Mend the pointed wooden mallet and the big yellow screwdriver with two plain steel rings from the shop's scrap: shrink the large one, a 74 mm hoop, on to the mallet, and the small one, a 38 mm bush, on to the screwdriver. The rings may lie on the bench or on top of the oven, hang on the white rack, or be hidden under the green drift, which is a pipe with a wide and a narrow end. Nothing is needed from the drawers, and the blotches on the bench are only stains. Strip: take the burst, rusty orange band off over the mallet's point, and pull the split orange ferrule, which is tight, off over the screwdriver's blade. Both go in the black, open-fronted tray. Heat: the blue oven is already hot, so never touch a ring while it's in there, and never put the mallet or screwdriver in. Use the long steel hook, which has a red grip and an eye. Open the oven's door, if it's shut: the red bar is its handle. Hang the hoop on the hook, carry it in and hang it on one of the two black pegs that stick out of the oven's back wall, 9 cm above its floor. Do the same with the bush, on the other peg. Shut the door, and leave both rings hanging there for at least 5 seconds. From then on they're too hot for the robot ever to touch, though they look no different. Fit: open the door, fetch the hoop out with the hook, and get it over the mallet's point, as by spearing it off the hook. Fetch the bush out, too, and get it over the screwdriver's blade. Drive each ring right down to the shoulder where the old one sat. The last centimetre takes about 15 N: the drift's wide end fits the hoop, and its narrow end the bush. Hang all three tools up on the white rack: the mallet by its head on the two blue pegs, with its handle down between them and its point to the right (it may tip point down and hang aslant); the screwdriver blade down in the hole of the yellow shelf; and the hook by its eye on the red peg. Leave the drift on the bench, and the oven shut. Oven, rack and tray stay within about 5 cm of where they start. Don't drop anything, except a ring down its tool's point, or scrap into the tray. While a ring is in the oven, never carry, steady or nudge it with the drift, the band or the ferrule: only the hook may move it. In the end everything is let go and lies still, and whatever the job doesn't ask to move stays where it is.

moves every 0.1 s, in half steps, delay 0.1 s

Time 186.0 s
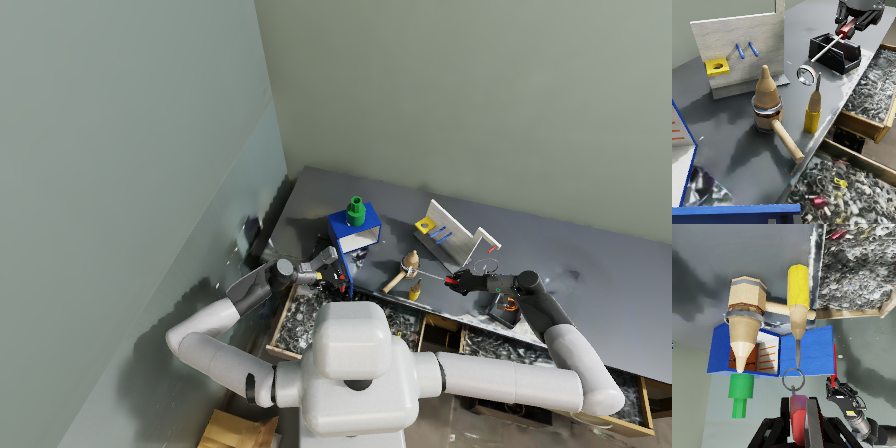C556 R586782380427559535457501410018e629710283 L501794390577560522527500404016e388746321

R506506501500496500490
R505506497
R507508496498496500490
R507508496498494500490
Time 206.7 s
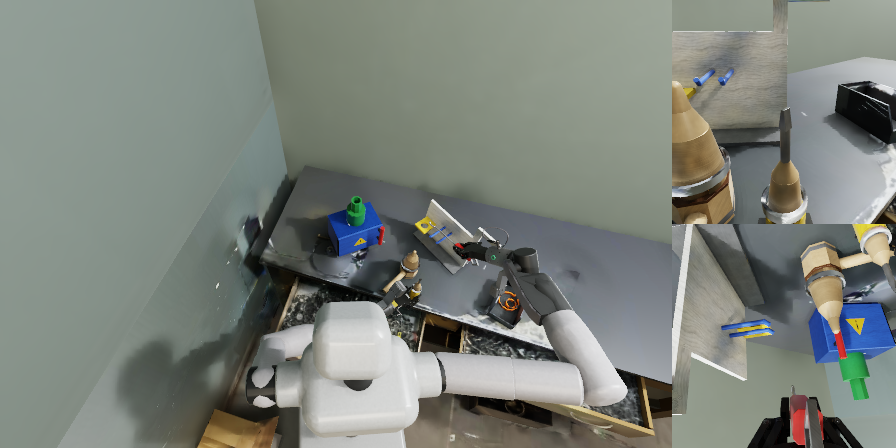C556 R596766406458565563411485457018e628704286 L569824389580531552555500416035e443788327

R518514508486540519490e502504500
R516520499482538520490e502504500
R514526489477534519490e500504500
R510530481475530518490e500504500
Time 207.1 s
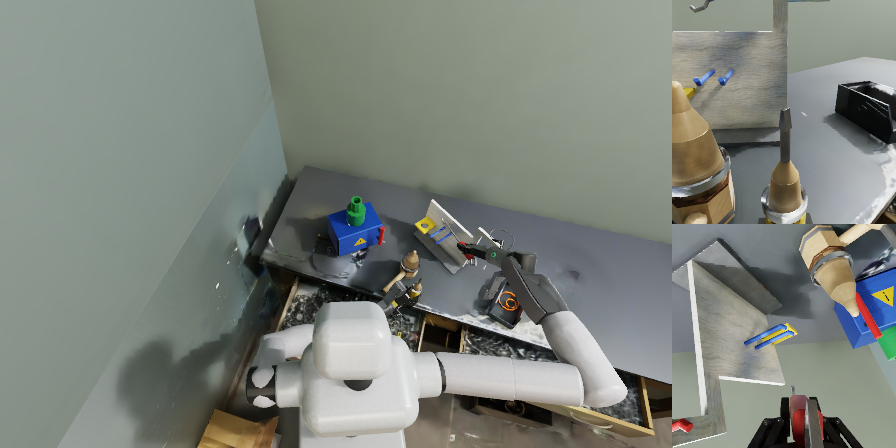C556 R601768407468567567406468488018e628705286 L569824389580531552555500416035e443788327

R505532474475526516490e502504500
R497534468474522514490e502504500
R492534463474520514490e500502500
R488530462474516514490e500502500
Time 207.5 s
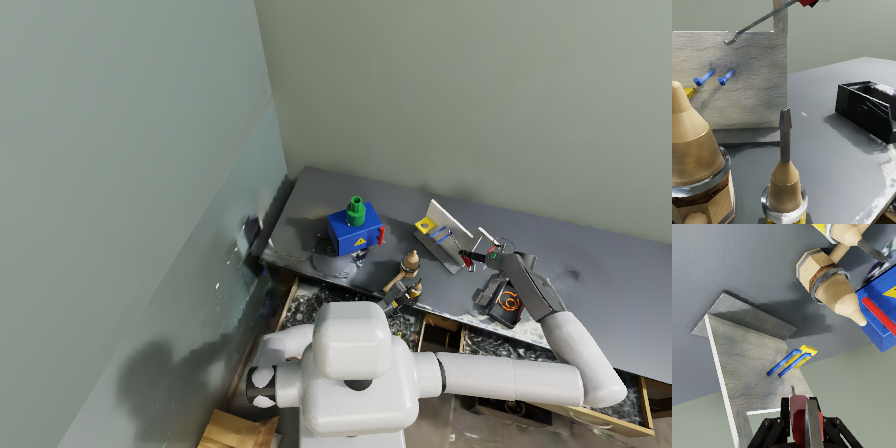C556 R602775401472576559410457513018e628705285 L569824389580531552555500416035e443788327

R487526460476512511490e500502500
R486522462477510509490e502504500
R484520464479508508490e502504500
R483516469483504508490e500502500
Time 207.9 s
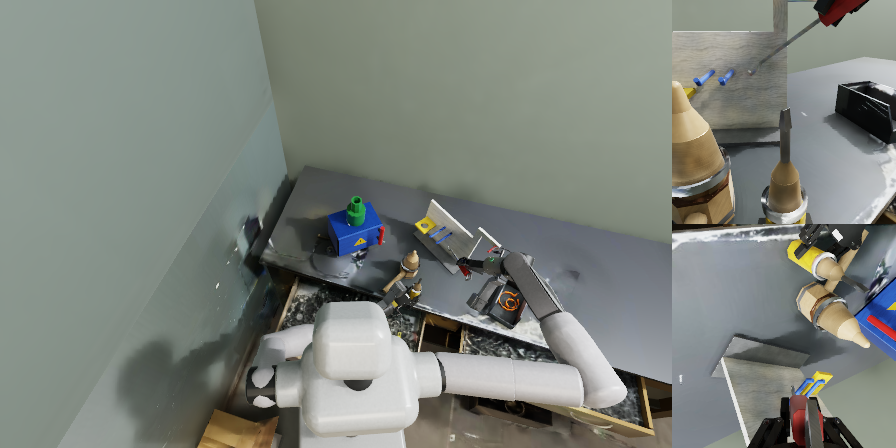C556 R600780393471583548416454529018e628705285 L569824389580531552555500416035e443788327

R486512474487502507490e500502500
R490510480491502504490e500502500
R493506487494502501490e500502500
R495502495e500502500
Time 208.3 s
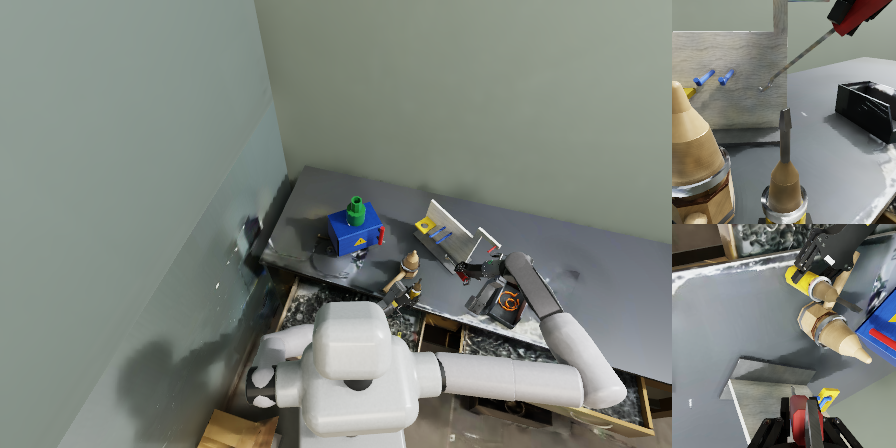C556 R598782389469586541418454535018e628706285 L569824389580531552555500416035e443788327

hold
hold
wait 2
R498500502501502504490e500502500
R501496512502512508490e500502500
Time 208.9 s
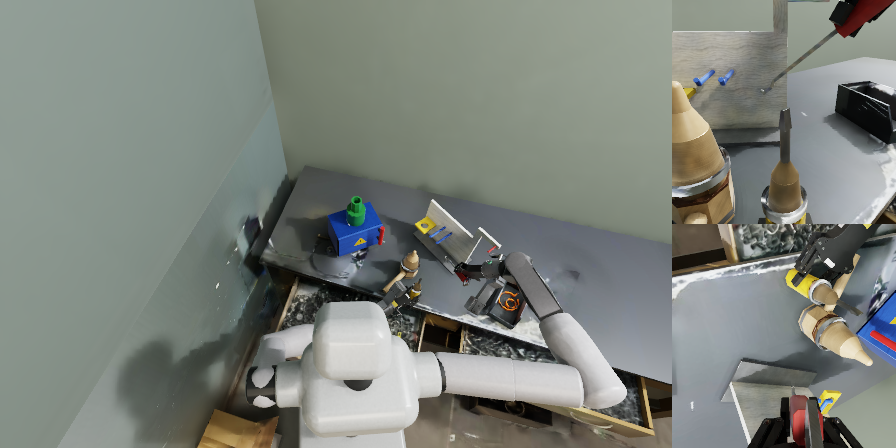C556 R598782388469586541419454536018e628706285 L569824389580531552555500416035e443788327

R507494523501526514490e500502500
R514494530500538518490e500502500
R523498532499548523490e500502498
R532502528495556526490e499502496
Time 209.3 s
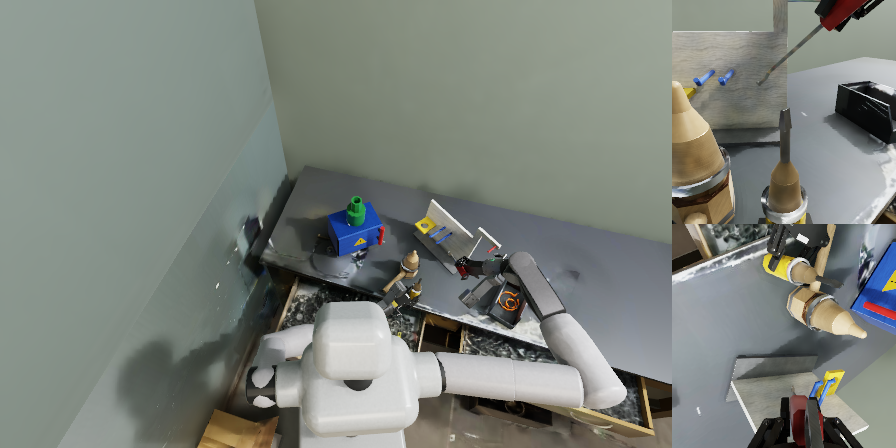C556 R599780394469582548435445552018e628706285 L569824389580531552555500416035e443788327

R543510520490562529490e499502496
R547516508484566530490e499502496
R548526494478566529490e499502496
R541530481476562530490e499502496
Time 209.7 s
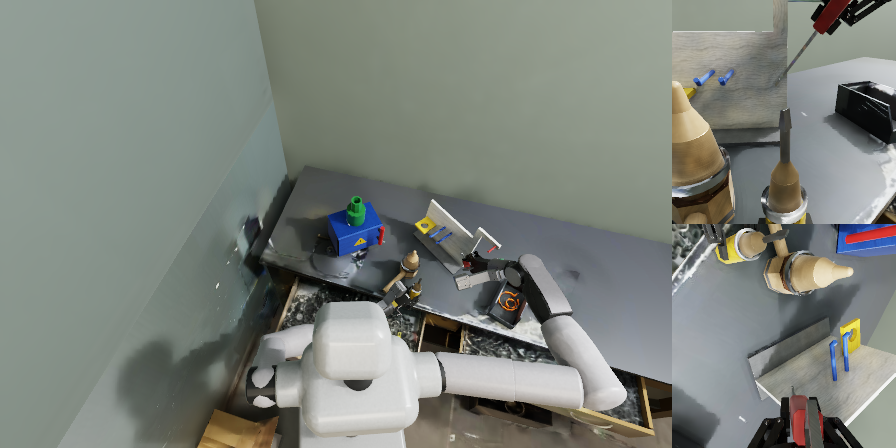C556 R607783397476581554478441578018e628707284 L569824389580531552555500416035e443788327

R535534470473556528490e499502494
R527534466473550526490e499502496
R518528468476542523490e499500496
R510520471481530518490e499500496
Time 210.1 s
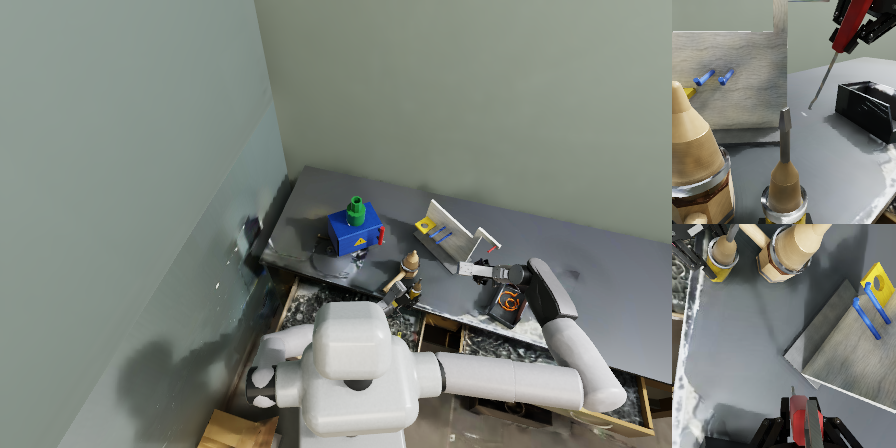C556 R612789391478586547523458588018e628707284 L569824389580531552555500416035e443788327

R508512482488518509490e499500496
R509504492497508503490e500498498
R504500499
R506500499
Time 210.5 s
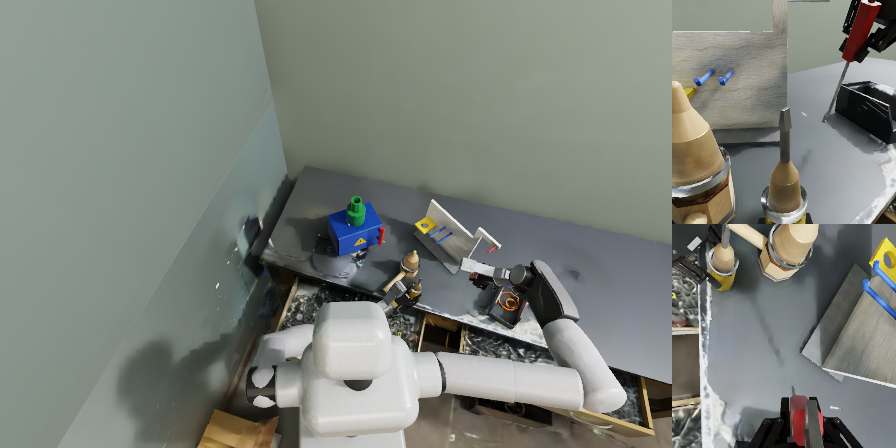C556 R613792388477587543535466587018e628707284 L569824389580531552555500416035e443788327

R506498499
R506498499
R506498499
hold
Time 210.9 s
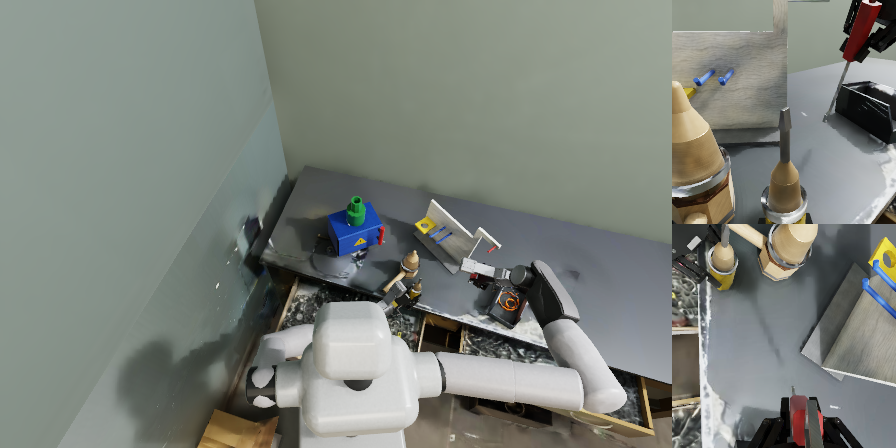C556 R613792388477587543535466587018e628707283 L569824389580531552555500416035e443788327

hold
R506498507498508502490e501504504
R515496523495526513490e505512515
R523494540489546525490e510522529
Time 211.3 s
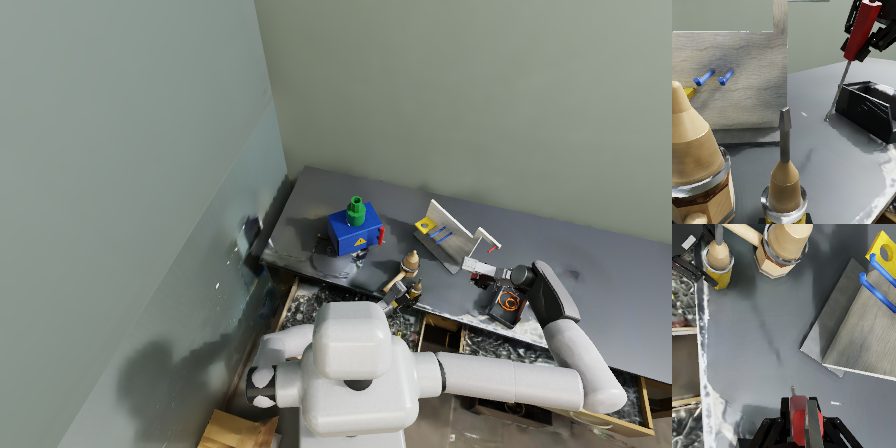C556 R615791389478587543541468585018e628708284 L569824389580531552555500416035e443788327

R521496543485558534490e511530534
R512498536482556539490e511534534
R502500528481546537490e509530533
R495500517487528525490e505522523
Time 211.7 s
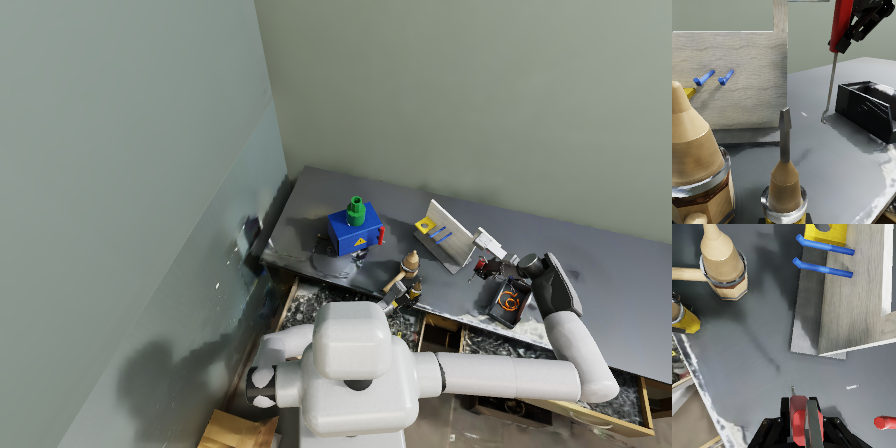C556 R619790396474587543576492564018e630712289 L569824389580531552555500416035e443788327

R493502508494510509490e502510510
R495500503
R495500503
R496502501
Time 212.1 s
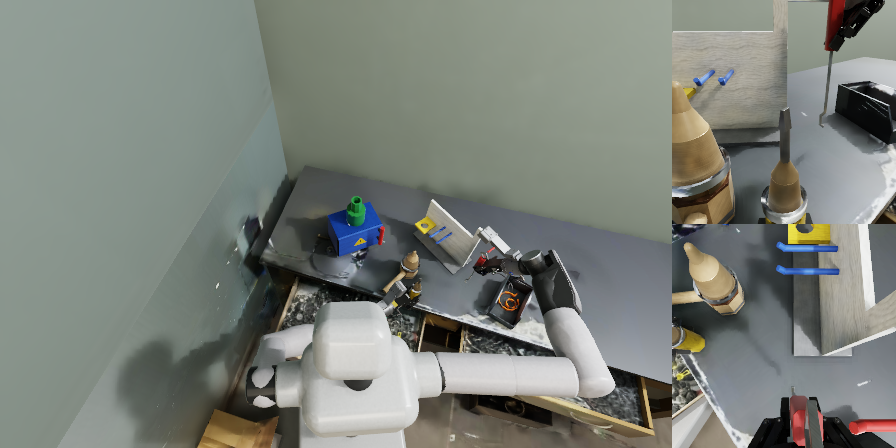C556 R619790397471586541582500557018e631714292 L569824389580531552555500416035e443788327

R496502501
R496502501
R496502501
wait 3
R510498508
R519498514
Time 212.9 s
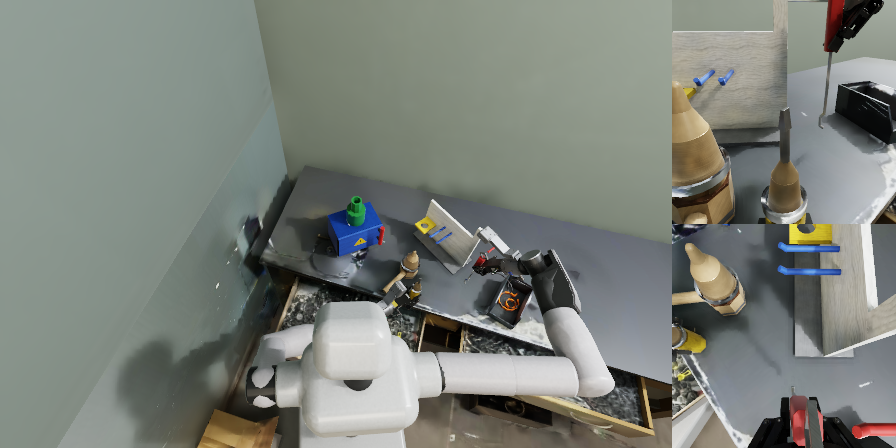C556 R619790398471586541582500558018e631715292 L569824389580531552555500416035e443788327

R524498517
R517500513
R517502515
R520506516
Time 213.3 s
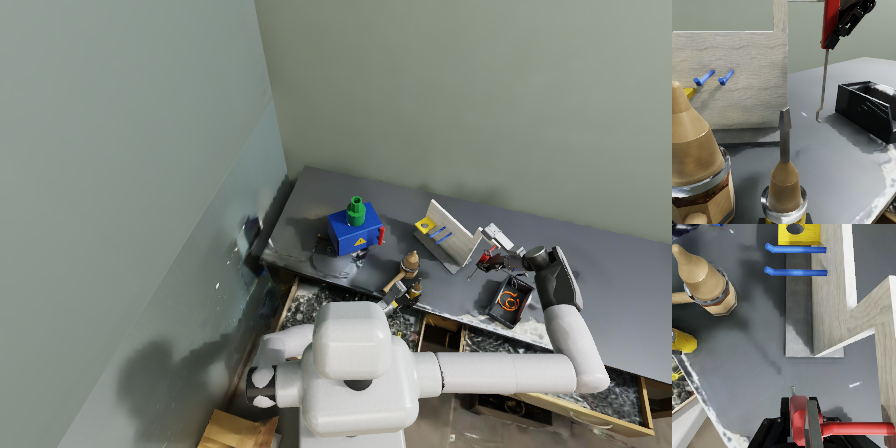C556 R623790401471586541582500558018e631718295 L569824389580531552555500416035e443788327

R522506516
R517512513
R512516510
R505512505500500500526
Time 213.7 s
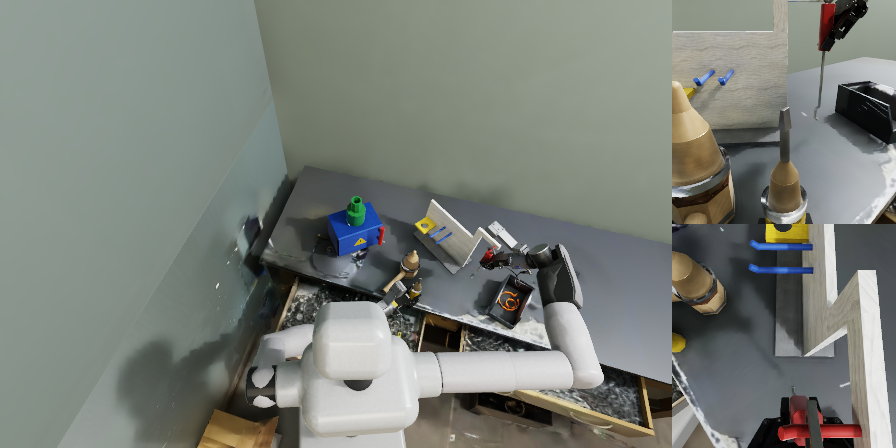C556 R626792403471586541582500557018e631721298 L569824389580531552555500416035e443788327

R500506502500500500526
R500502500500500500522
R500502498500500500506
hold
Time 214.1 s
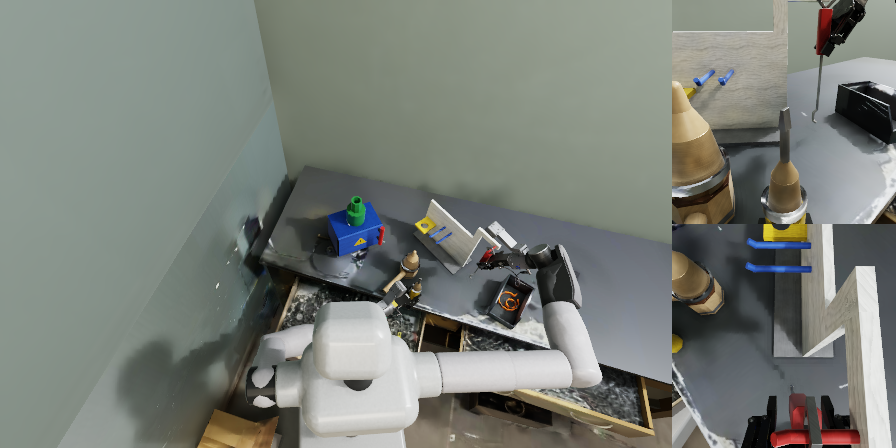C556 R627792404471586541582500557042e632722298 L569824389580531552555500416035e443788327

hold
hold
R508494490
R513488483
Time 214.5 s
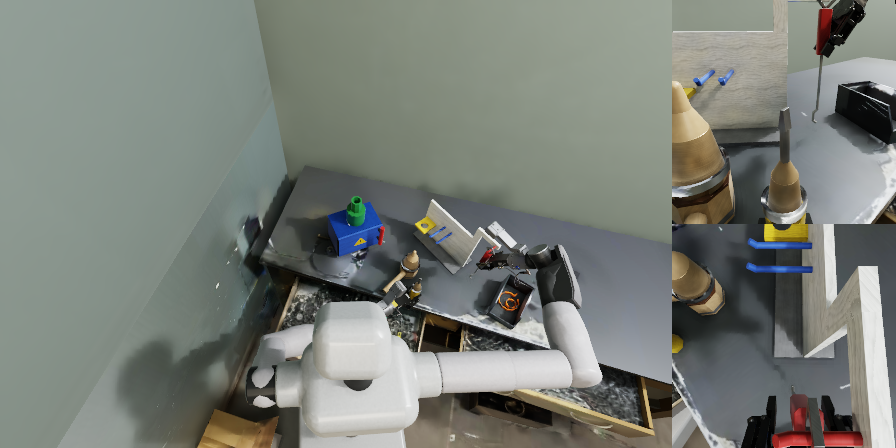C556 R626793404471586541582500558042e631722298 L569824389580531552555500416035e443788327

R517486482
R519482474
R525476464
R532474458500500500523
